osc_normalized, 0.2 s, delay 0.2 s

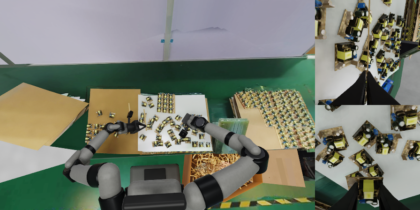R 391 -246 109, 20 -15 -97, 61 79 1, 23. L 396 57 62, 19 -85 -49, 2 -50 87, 2. Camera 63 -5 1163, 40 -3 -91, -4 -100 1

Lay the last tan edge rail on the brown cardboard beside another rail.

[0.015, -0.078, -0.035, -0.006, -0.011, -0.126, 1.00, 0.093, 0.176, -0.024, 0.117, 0.011, 0.017, 1.00]
